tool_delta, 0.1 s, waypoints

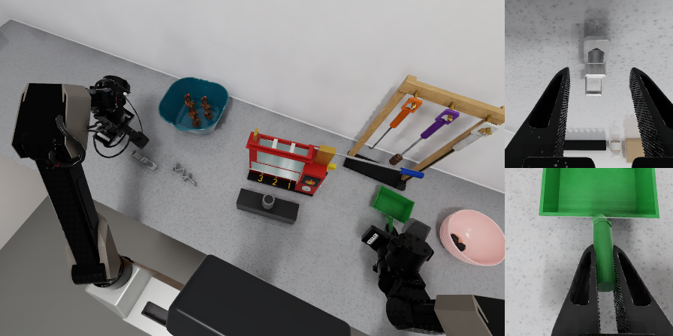R 368 647 123, 42 57 71, 85 3 -52, 13. L -448 663 435, -41 89 21, -45 1 -89, 42. Camera 727, 0 91 42, 100 0 0

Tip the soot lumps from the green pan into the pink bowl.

R494491506499498499487 L500501500500500499501
